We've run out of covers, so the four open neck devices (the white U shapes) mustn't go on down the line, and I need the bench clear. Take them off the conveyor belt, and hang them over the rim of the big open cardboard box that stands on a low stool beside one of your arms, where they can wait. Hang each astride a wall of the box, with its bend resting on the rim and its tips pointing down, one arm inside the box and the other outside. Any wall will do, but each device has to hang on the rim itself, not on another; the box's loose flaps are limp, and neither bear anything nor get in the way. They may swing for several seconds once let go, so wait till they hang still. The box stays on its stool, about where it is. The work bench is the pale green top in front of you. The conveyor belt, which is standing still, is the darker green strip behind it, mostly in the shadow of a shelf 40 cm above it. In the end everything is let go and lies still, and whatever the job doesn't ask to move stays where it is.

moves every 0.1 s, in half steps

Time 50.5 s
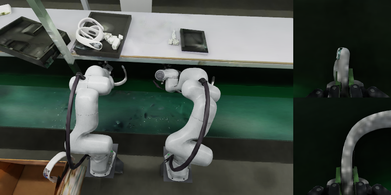C561 R544800475521579558594500466019e575680359 L404800481487578562598500521012e423677366

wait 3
R498484494 L502478484
R497468488 L503454472
R493456478 L508430440
R489444469499496498490 L510406412
R484440453499492498490 L515396373
R481442441501490497490 L518394345
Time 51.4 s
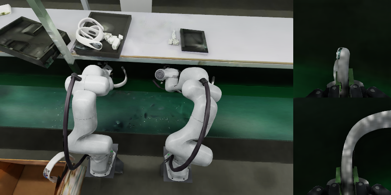C561 R541796473519579558595501468019e574677357 L406791469488579560598500520012e423666357

R474450424501484497490 L513402327502498499490
R468456414501478497490 L509412320501494497490
R457462404502470496490 L486424318495490492490
R448466402502466496490 L464430320491484489490
R438470402502462496490 L439436325485480484490
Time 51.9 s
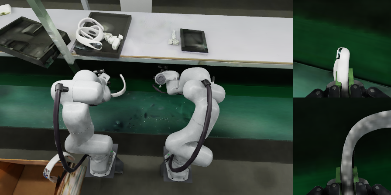C561 R532793460508580560599501485019e573669351 L406782436488583554597498525011e421648336

R432472403503460498490 L425442329480478480490
R430474412503458498490 L411446338478474476490
R430474419503458498490 L402448346478474476490
R433476427503456498490 L395452354477472472490
R434476431505456497490 L391456361478472469490
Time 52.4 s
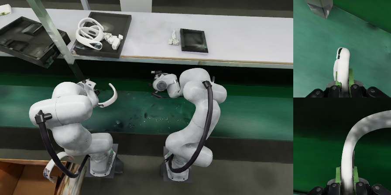C561 R518792446490580559599501515019e572664347 L390779402495594533590489543011e417639309

R436478432506456498490 L383458368478470469490
R437478433504456499490 L379460376478470469490
R440476434504456499490 L374462377478470466490
R443478434504456499490 L373462378478468466490
R445478433503454498490 L370460382478468466490
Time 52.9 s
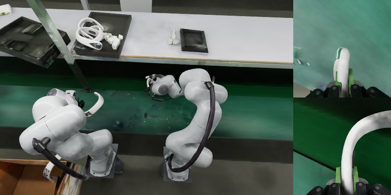C561 R505791434473579554590502543019e573664347 L371779372514598514573480565011e415638292

R445478431503452498490 L367458384478468466490
R447478430503452498490 L366456382478468466490
R449478428504452499490 L363460377475468466490
R451478425504452499490 L361464371474470467490
R451480422504452499490 L359472365474472467490
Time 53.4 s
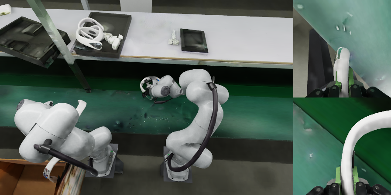C561 R495788421458579544573501568019e575663345 L356773344537593504549476584011e411638291

R455480420503452501490 L362474358474474467490
R454480418503452501490 L366474353473474465490
R455478412503452501490 L372472347475476466490
R455478410503452501490 L377470344475478466490
R454482404503452501490 L381470339479480468490
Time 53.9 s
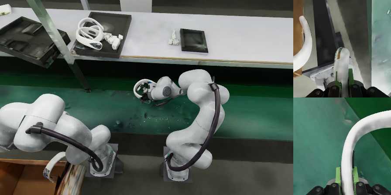C561 R487785405446579529549501587019e575662345 L342768314559581501525481595011e397641301

R453484399503452501490 L384470337481482467490
R454488396503454501490 L386476333485484469490
R456492395503458501490 L386480333486486471490
R458498403503464501490 L387492330489488472490
R463504410503468501490 L387500330491490475490
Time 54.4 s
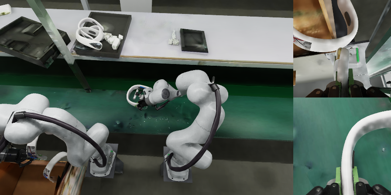C561 R479784387440579515525501597019e574662344 L330763281574568503505489599011e376652308

R466508422503472501490 L390512338495496482490
R470510431503476501490 L394522345498500487490
R478508455501484502490 L404528371503506493490
R483504473501490502490 L412532395505508497490
R487502487501494502490 L429524439506510498490
